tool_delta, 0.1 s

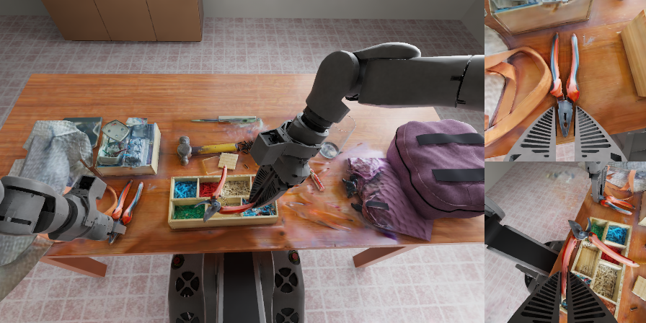R 51 579 239, -38 88 -29, -42 12 90, 9. L -326 720 211, 2 98 18, 99 0 -14, 34. Camera 742, 3 85 52, 100 -3 0

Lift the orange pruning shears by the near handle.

R499500500500500500491 L501500497500500500501
